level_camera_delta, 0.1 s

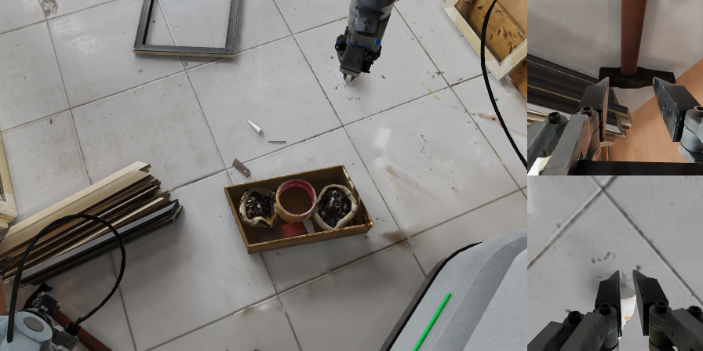R 194 774 557, 0 100 0, -96 0 29, 12. L -420 805 56, -37 90 25, -56 0 -83, 36. Camera 864, 0 93 38, 100 0 0

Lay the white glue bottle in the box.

R511501534500507500501 L500500500500500500499
